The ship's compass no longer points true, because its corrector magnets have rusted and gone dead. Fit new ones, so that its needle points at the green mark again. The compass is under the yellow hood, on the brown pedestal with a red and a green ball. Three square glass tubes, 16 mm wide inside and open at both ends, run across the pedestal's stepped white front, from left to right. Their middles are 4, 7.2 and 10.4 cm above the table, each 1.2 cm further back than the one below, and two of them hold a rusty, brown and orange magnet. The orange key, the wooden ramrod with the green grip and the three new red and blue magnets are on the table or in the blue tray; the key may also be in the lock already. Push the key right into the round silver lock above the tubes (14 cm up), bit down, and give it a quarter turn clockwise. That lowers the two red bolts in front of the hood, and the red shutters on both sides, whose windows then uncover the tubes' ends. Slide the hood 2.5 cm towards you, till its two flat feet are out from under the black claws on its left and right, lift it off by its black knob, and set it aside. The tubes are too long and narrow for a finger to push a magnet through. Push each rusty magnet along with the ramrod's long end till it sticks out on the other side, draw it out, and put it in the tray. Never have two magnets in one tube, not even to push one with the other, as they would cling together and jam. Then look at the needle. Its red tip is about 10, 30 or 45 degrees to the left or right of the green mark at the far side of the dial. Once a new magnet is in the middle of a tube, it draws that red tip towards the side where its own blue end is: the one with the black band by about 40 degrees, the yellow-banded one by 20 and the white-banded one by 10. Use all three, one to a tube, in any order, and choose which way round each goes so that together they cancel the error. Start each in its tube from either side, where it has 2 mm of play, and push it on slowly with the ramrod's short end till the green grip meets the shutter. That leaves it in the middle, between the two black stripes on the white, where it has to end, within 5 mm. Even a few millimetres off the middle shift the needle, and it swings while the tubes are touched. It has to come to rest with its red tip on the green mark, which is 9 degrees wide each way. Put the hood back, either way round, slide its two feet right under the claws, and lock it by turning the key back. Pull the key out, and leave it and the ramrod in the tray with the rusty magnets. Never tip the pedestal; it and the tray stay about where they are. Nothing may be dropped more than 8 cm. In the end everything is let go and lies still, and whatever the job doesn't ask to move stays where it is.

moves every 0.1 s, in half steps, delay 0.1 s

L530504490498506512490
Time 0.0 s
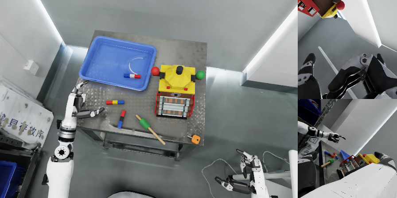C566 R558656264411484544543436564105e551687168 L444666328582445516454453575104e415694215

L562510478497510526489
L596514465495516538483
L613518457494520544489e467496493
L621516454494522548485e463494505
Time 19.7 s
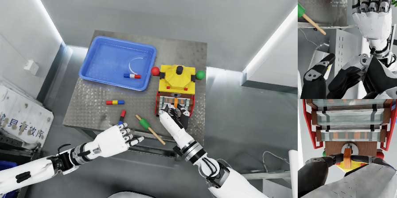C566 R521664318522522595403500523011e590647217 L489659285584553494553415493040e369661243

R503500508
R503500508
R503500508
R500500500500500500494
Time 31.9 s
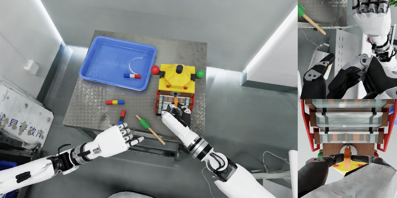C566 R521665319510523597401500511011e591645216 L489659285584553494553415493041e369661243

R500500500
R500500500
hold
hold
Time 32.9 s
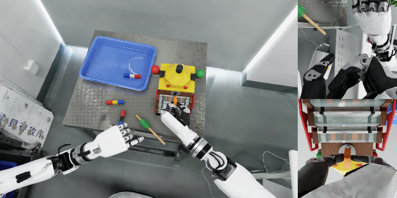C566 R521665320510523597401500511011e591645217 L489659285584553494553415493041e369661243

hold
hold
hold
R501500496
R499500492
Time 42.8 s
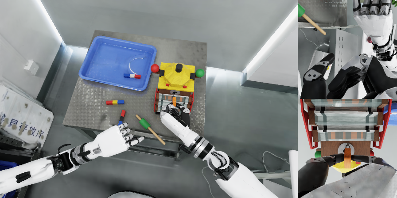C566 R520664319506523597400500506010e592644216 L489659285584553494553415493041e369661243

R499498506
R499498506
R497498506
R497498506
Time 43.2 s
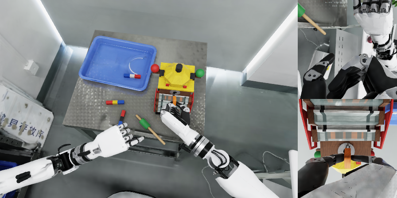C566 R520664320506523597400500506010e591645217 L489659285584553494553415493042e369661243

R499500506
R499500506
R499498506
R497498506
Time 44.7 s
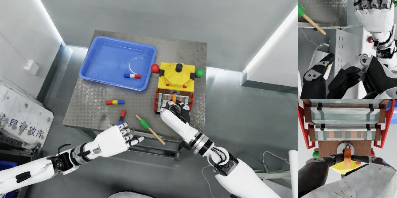C566 R520664322505523597400500506010e591645218 L489659285584553494553415493042e369661243

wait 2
R499500496
R499500492
R500502488
R501502490
R499502490
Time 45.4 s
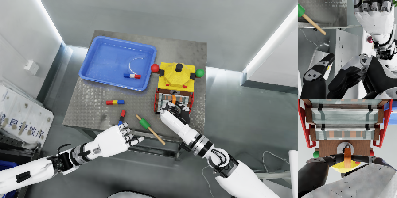C566 R520664320505523597400500506010e591644217 L489659285584553494553415493042e369661243

R499500490
R500500488
R501500490
R505502495500498500495
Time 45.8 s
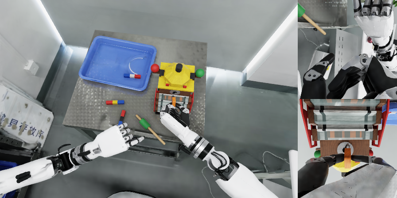C566 R519664318506523597400500506010e592644216 L489659285584553494553415493042e369661243

R508502497502496500495
R512504498502496498495
R512504498
R510502501500498500495
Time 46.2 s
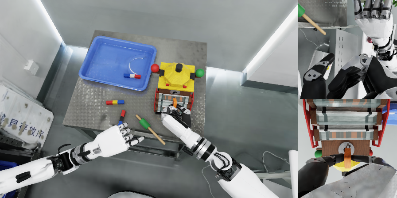C566 R521664317503522597400500503010e593644215 L489659285584553494553415493042e369661243

R508502503
R507500505
R503498506
R503498506
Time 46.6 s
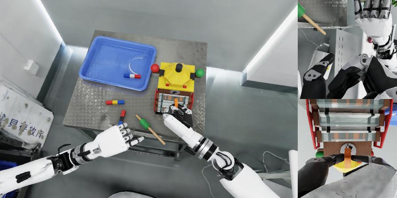C566 R522665318502523597400500502010e593643214 L489659285584553494553415493042e369661243

R501496508
R499496508
R499496508
R499496508
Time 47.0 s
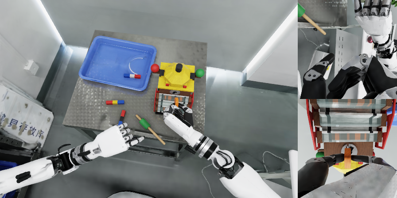C566 R522665319502523597400500503010e593644215 L489659285584553494553415493042e369661243

R501496508
R501496508
R501496508
R499496508
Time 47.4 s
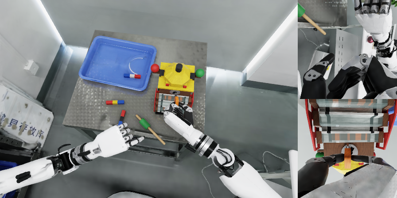C566 R522665320502523597400500503010e592644216 L489659285584553494553415493042e369661243

R499496508
R499496508
R501496508
R500500500
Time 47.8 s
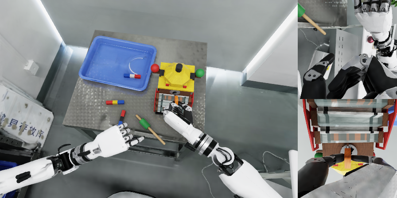C566 R522665321502523597400500502010e592644216 L489659285584553494553415493042e369661243

R500500500
hold
hold
hold
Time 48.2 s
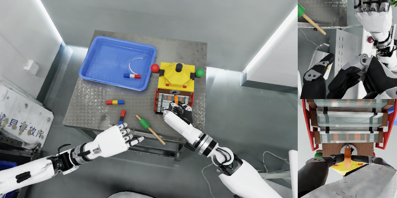C566 R522665321502523597400500502010e592644216 L489659285584553494553415493042e369661243

R501498496500498500495
R499496492
R501498494
R501498492
R501498490
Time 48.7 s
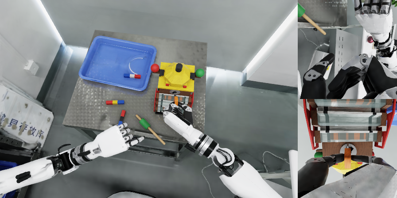C566 R522665319501523597400500502010e592644216 L489659285584553494553415493042e369661243

R501498492
R501498492
R501496492
R501498496
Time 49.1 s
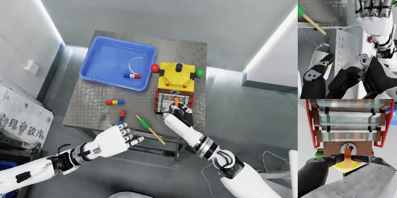C566 R522664318501523597400500501010e593643215 L489659285584553494553415493042e369661243

R502500502
R501500504
R499500506
R499498506
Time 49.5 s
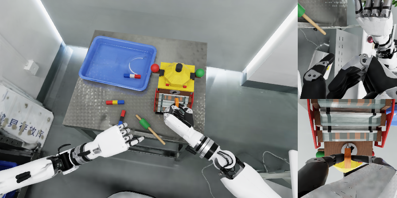C566 R522665318502523597400500502010e593643215 L489659285584553494553415493042e369661243

R499496506
R499496508
R499496508
R499498508
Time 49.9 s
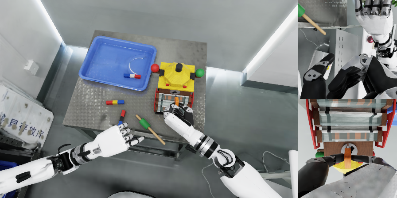C566 R522665319502523597400500502010e593643215 L489659285584553494553415493042e369661243

R499498506
R499496506
R501496506
R501496508
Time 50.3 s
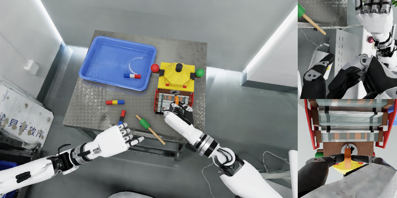C566 R522665320501523597400500502010e592644216 L489659285584553494553415493042e369661243

R499498508
R499498508
R501496508
R500500500
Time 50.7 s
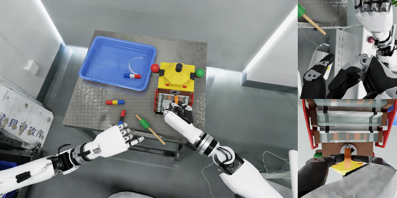C566 R522665321501523597400500501010e592644216 L489659285584553494553415493042e369661243

R500500500
hold
hold
hold
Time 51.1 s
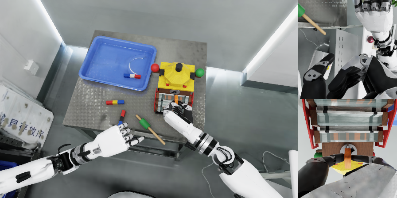C566 R522665321501523597400500502010e592644216 L489659285584553494553415493042e369661243

R501500496
R501498492
R499498492
R499500492
R499500490
R501500492
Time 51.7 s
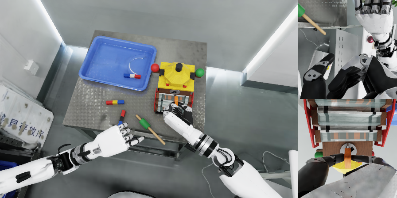C566 R522665319501523597400499502010e592644215 L489659285584553494553415493042e369661243

R501500492
R499498490
R499498490
R501500496
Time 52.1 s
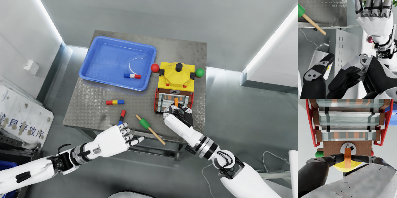C566 R522664318501523597400499501010e593643215 L489659285584553494553415493042e369661243

R502500502
R501500504
R501500506
R499498506
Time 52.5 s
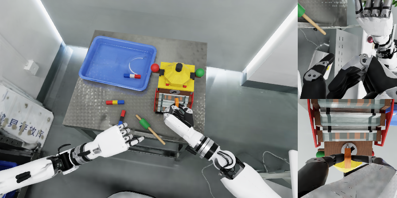C566 R522665318502523597400500502010e593643214 L489659285584553494553415493042e369661243

R499498506
R499498506
R499498508
R499498508
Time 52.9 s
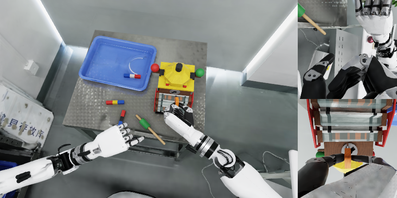C566 R522665319502523597400500502010e593643215 L489659285584553494553415493042e369661243

R499498506
R499498506
R499498506
R499496506
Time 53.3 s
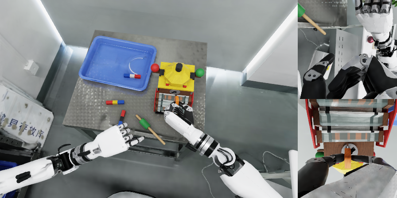C566 R523665320502523597400500502010e592643216 L489659285584553494553415493042e369661243

R499496506
R499498508
R499498508
R500500500
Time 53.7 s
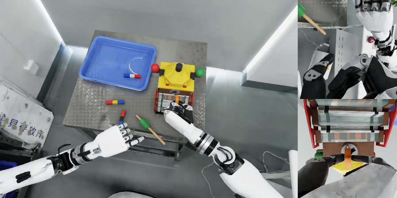C566 R522665321501523597400500501010e592644216 L489659285584553494553415493042e369661243

R500500500
hold
hold
hold
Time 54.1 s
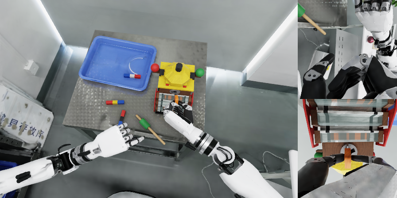C566 R522665321501523597400500501010e592644216 L489659285584553494553415493042e369661243

R501500496
R499498492
R499500492
R499500492
R499500490
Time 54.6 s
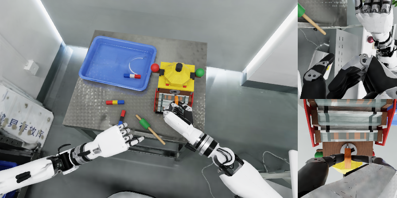C566 R522665320502523597400500502010e592644216 L489659285584553494553415493042e369661243

R499500490
R501500490
R499500490
R499500492
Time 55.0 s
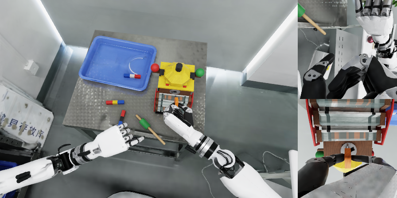C566 R522664318502523597400500502010e593643215 L489659285584553494553415493042e369661243

R501500496
R502500500
R499500504
R501500506
